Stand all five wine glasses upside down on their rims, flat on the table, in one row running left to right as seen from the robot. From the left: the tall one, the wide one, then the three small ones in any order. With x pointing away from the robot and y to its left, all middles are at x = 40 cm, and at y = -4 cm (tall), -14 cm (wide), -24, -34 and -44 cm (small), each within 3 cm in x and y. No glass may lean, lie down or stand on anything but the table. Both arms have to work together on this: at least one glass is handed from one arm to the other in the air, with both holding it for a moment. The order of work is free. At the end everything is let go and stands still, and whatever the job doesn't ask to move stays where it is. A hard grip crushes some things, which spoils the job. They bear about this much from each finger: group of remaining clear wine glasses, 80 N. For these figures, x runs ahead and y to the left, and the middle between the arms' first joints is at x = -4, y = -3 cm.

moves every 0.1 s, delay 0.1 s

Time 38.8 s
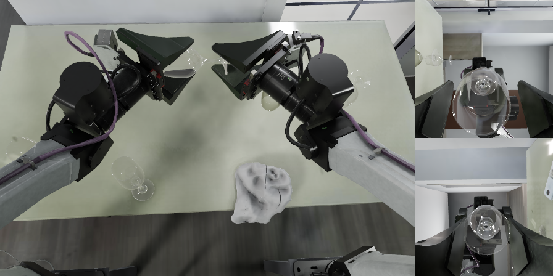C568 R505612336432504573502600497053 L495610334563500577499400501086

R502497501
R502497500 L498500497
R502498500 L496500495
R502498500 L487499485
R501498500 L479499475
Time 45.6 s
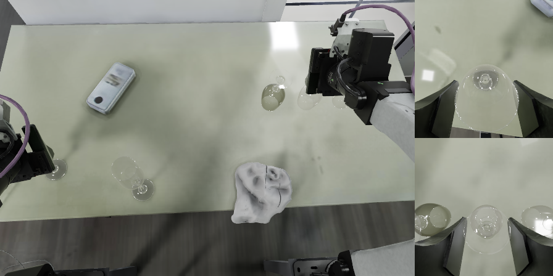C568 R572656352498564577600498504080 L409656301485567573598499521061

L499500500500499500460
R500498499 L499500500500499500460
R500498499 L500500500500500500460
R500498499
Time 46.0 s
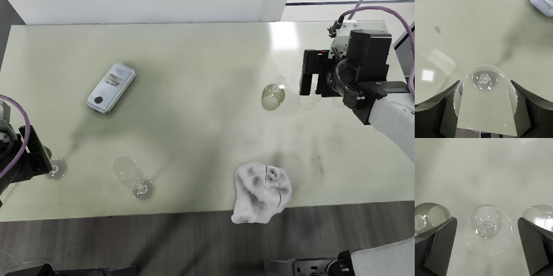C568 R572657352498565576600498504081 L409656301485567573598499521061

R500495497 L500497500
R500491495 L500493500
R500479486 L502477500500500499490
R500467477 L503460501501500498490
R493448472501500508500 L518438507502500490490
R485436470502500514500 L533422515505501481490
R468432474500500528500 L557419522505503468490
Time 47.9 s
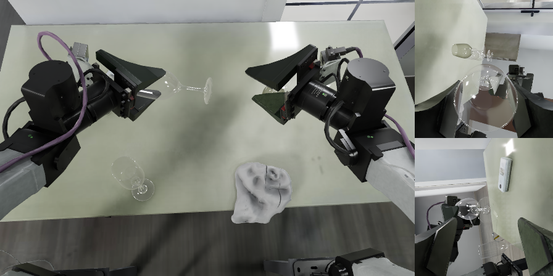C568 R518621330432518571516598491081 L484622332562518576514402512061

R467456516510501521500 L512447509515499479490
R470467518508502513500 L503458504512499487490
R472468520508503509500 L501469502509499491490
R480464518509503508500 L501476501507499494490
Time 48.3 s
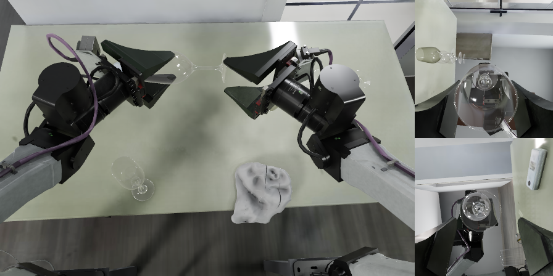C568 R509620333430512571508599490081 L486615334563507577504400506061

R488465514509503507500 L501480501506500495490
R496469510508503506500 L501483500505500496490
R498472508507502506500 L501487500504500497490
R498474507507502506500 L501490500503500498490
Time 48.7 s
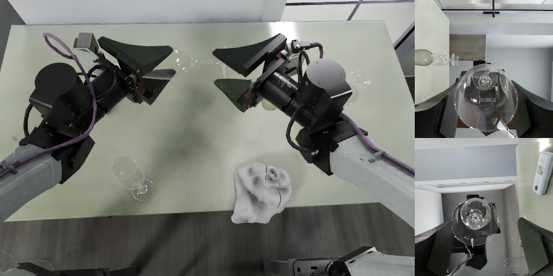C568 R506618335431509572506600493081 L486612334563502578501400503061

R499476506506501505500 L501492500
R499478506505501505500 L501494500
R499479506505501504500 L501495500
R499481505505501504500 L501496500
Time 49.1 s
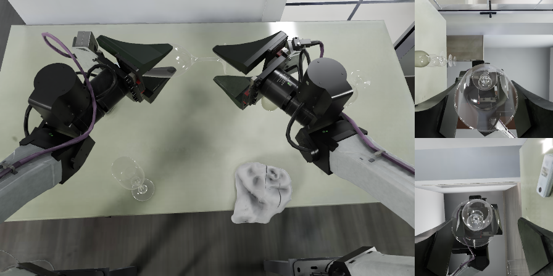C568 R506615336432507573504600495081 L486610334563500578499400501061

R500485503504501503500
R500490501503500502500
R499495500
R499498499
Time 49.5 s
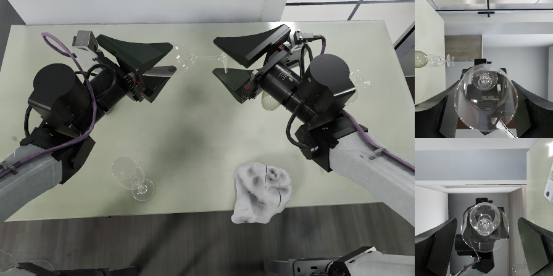C568 R506612337432502573501600498081 L486610334563499578499400500061

hold
hold
hold
hold
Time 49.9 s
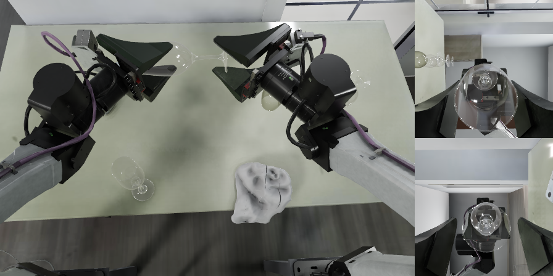C568 R506611337432502573501600499081 L486609334563499578498400500061

L500503500
L500503500
L500503500
L500503500
hold
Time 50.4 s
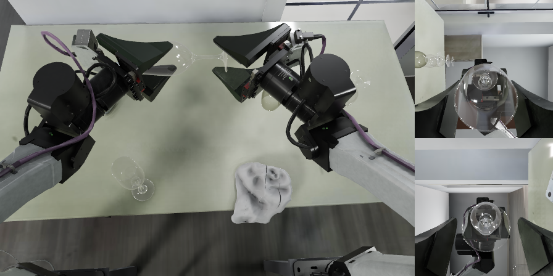C568 R506611337432502573501600499081 L486610334563500578499400500061

hold
hold
R500501500499500500460
R500501500499500500460
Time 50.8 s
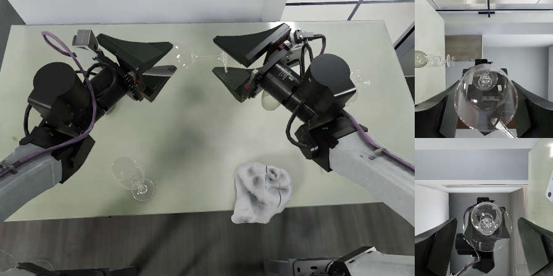C568 R506611337432502573501600499067 L486610334563500578499400501061

R500501500499500500460
R500501500500500500460
R500501500500500500460
R500501500500500500460
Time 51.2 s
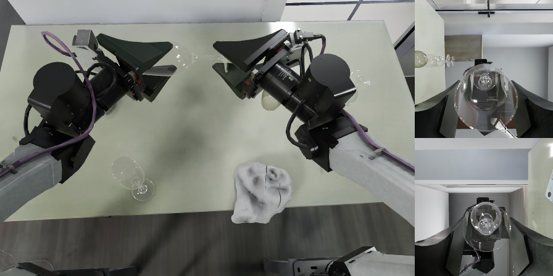C568 R506611337432502573501600499055 L486610334563500578499400501061

hold
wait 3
L500501500500500501526
L500501500500500501526
L500501500500500500524
